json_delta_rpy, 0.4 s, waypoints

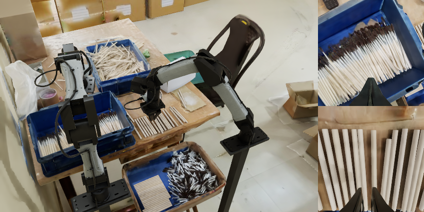R 295 -7 45, 4 5 -100, 3 -100 -5, 13. L 314 268 271, 36 -17 -91, -43 -90 0, 0. Camera -587 363 981, 68 -31 -67, -42 -91 0

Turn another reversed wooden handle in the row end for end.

{"right": {"position": {"x": 10.4, "y": 39.7, "z": 12.6}, "rotation": {"roll": 1.6, "pitch": -1.5, "yaw": 0.0}, "grip": 0.19}, "left": {"position": {"x": 0.1, "y": -0.2, "z": -0.2}, "rotation": {"roll": -0.3, "pitch": 0.1, "yaw": 0.3}}}
